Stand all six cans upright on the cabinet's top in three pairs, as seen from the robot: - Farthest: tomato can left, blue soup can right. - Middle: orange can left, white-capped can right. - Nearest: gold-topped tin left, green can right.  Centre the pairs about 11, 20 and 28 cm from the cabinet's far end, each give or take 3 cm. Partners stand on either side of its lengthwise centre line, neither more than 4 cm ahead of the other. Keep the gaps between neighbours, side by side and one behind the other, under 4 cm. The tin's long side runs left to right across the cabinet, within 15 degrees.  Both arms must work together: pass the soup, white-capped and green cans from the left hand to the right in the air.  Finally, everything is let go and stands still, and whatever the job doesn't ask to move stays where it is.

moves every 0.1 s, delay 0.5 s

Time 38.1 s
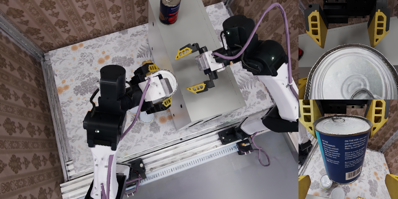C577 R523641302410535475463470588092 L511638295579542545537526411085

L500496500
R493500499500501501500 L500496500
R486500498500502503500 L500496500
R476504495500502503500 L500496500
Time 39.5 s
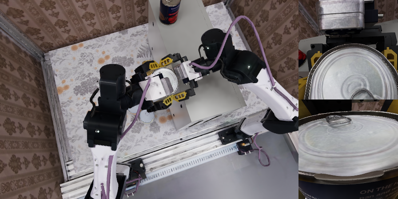C577 R509647296410534473463473589092 L511636295580540546537529411085

R496510503499500498460 L499499499
R497510501498499498460 L498499499
R497510500498499498460 L498499499
R497510500498499498460
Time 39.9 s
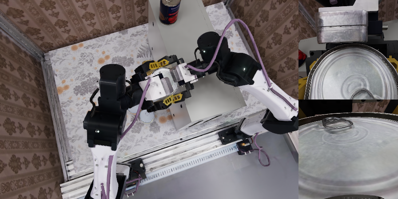C577 R507648296410534473463473589093 L511636295580540546537529411085

R497510500 L498499499
R497510501498499498490
R498490497502498505490 L496515501494498503490
R500470494506496513490 L494530502486496505490
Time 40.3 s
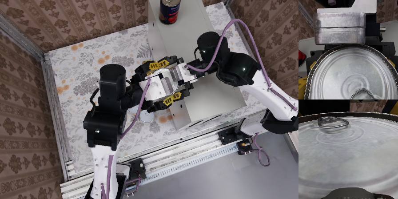C577 R507648297410534474464472589085 L512636295580539545537528411085

R500470494506496513490 L495530501486497505514
R500471494506496512490 L496529499487498505509
R500471494506496512490 L490533491484500504508
R500470494506496513490 L485540483480501504500
R501468494506496513490 L471543478478501503500
R502466494506497514490 L461546474476501501500
R510457500506501516490 L457551478475496501500
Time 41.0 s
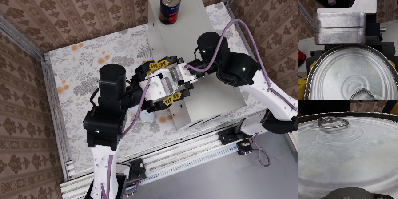C577 R506648297410534474464472589085 L512636295580539546537529412092

R518448506506505519490 L460555481473492500500
R532439519504510522490 L462571489470482500500
R546427529504514525490 L460584497469472501500
R559414544505519528490 L468598501469469501500
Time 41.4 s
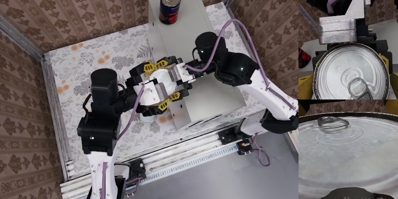C577 R506649297410535474464473589085 L504635292579537548536534413092

R564406548507521529490 L473601507471467501500
R563408555508524529490 L480605513473468500500
R559414560509526526490 L486606517474469500500
R554422565508528525490 L494604520477472500500
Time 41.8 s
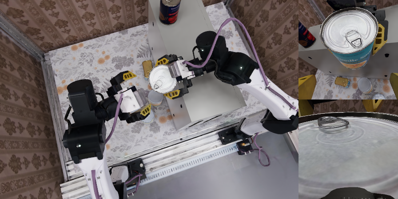C577 R510650304408534481473480594085 L492647288573542554547527416092

R552426570509531523490 L497602522479474500500
R545431575510532522490 L502599524482477500500
R540437581511534521490 L506597525484479501500
R529449577512530518490 L509589524485484502500
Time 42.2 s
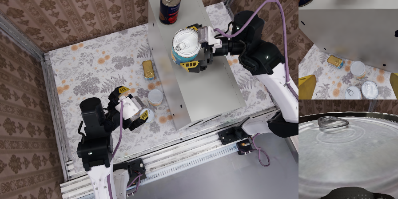C577 R528638329403521512508485598085 L489672289559550563566516426092

R522454570514527516490 L510584523485487503500
R511457554517519512490 L506577520484489504500
R504455541521513510490 L504572514484491505500
R499448526526506508490 L499563506483492506500
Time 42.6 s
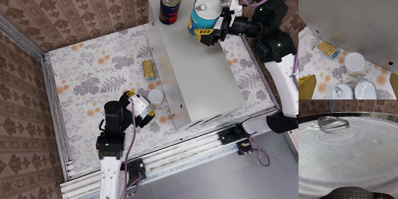C577 R541634355410515541541496591085 L495696294553554566575508434092

R496442516530502507490 L495559498482493507500
R499437502531500509490 L490553491482493507500
R501435492532500510490 L488552487481493507500
R502440488530500510490 L487552485480493508500
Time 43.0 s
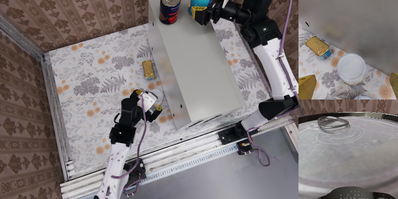C577 R542646378421521557560505580085 L502711302552555565576504435092

R503450487527500508490 L487552484480493508500
R505456487522501506490 L486552484480493508500
R506472488515501504490 L486552484480493508500
R505489491507502500490 L486552484480493508500
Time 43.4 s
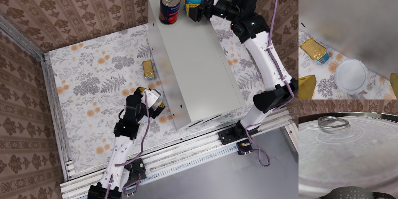C577 R540652384422521559561504579085 L505713305553554566576504435092

R505507494500502497490 L486552484480493508500
R505505494498502497514 L486552484480493508500
R504503493497501496509 L486552484480493508500
R504503493497501496508 L487547485481494507500
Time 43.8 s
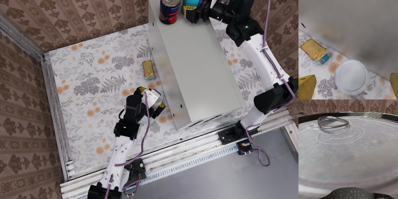C577 R538655385421517559560501580085 L505713305553553566576504435092

R504503493497501497500 L490534486485496506500
R509503488497499497500 L492523487489498505500
R514504483496497497500 L494518487490499504500
R525498474496498497500 L495517487490499503500
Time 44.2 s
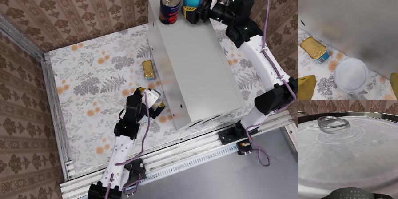C577 R539655385421516559560500580092 L504717304551557565578503437092

R534490466497497497500 L495517487490499503500
R538478467500499499500 L495517487490499503500
R537467470504501500500 L495517487490499503500
R528471477506501501500 L495517487490499503500
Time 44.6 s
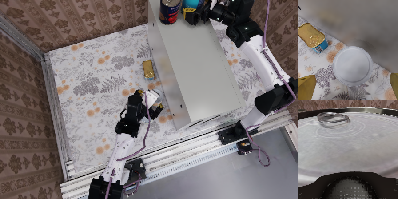C577 R539657384421519559560502580092 L502722304547561563579502439092

R521480483505501500500 L495517487491499503500
R514491489 L495517487491499503500
R510496492 L495516488491499503500
R509497492 L496514489492500503500
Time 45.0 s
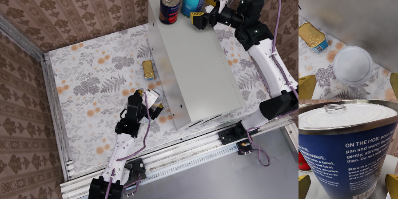C577 R548653377422521559561504579093 L502722304547561563579502439092

R508496492 L496513489492500503500
R508496492 L497513490492500502500
R508496492 L497512490493500502500
R508496492 L497512490493500502500
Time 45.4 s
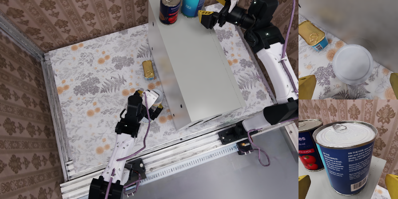C577 R551649375422519560562503579093 L502723303547563563580501439092

R508496492 L497512491493500502500
R507495492 L497512491493500502500
R506495492 L497512491493500502500
R505495493 L496512491493500502500
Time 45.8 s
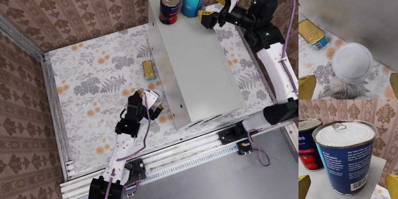C577 R551649375422519560562503579093 L502723303546563562580501439092

R505495493 L496512491493500503500
R505494493 L496511491493500502500
R505494493 L497510492494500502500
R506494493 L497509493495500502500
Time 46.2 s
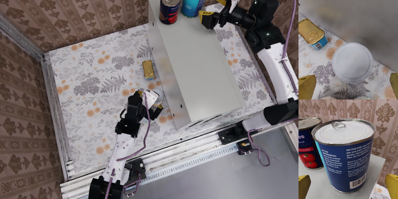C577 R552649375422519560562503579093 L502723303546563562580501439092

R506494493 L497508494495500502500
R505494493 L497508494495500502500
R505494493 L497508494495500502500
R505494493 L497508494495500502500
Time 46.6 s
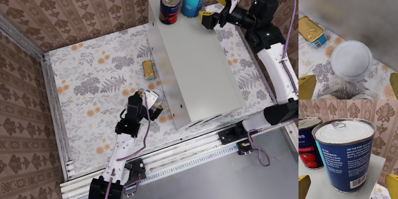C577 R552649375422519560562503579093 L502724302546564561580500439092

R505494493 L497508494495499502500
R505494493 L497508494495500502500
R505494494 L498506495496500502500
R503496496 L498505496497500501500
L498504496
R500503500 L499504497
R500504501 L499504497
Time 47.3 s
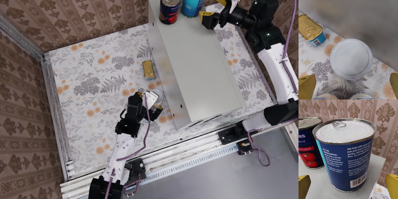C577 R552649374422519560562502579093 L502725302546566560580500439092

R500503501 L498504497
R500503501 L498504497
R500502501 L498504497
R500502501 L498504497
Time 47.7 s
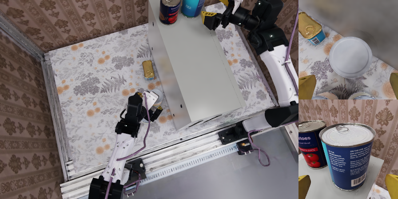C577 R553647373422518560561500579093 L502725302546566560580499439092

R499501493499501500500 L501503505501500501500
R499499486499502499500 L505502513504500500500
R493496463502496497500 L510503524505500499500
R488490445505489496500 L516500534508500499500
R483490426508480492500 L518501535508500498500
R480490416511474490500 L518497535509499498500
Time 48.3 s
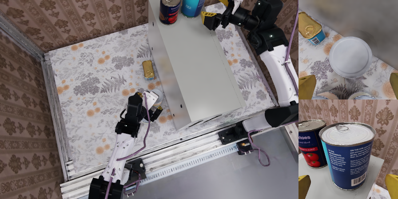C577 R553648373422518560561501579093 L502725301546566559580499439092

R477493411512470487500 L515493531509499497500
R475497410512467485500 L513492527508499497500
R472504414512466483500 L510490522507499497500
R471504417513465483500 L509489519507500498500
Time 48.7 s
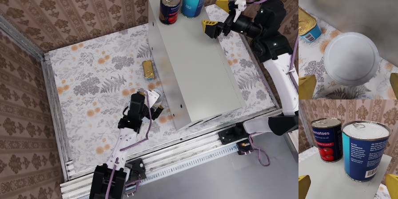C577 R552644358418519555555495583093 L504734305545570556579498439092

R469506419514464483500 L507487516507500498494
R468507423514464483500 L506486514506500498494
R465511439512468484500 L505485513506500498460
R462517453509471484500 L505485513506500498460
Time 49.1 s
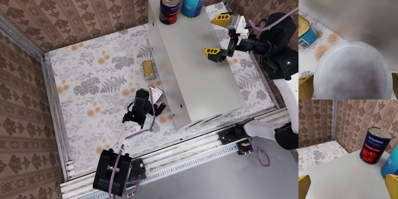C577 R544640331408523530525477594093 L507737310545569557579499439092

R462521472506480487500 L505486512505500498460
R464520484505487491500 L505487511505500498460
R472519494502494494500 L507469513508501497460
R478513500501499496500 L508450514511501496490
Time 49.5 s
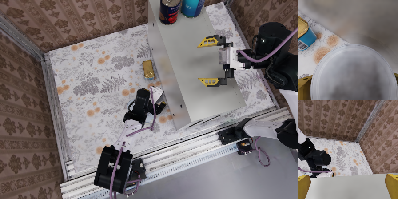C577 R533636304405532499485459590093 L508738310545569557579499439075

R485508504 L508436510512506497490
R488506505 L507423506514511498490
R489506506 L503406500521520501490
R489506506 L500398492525529503490
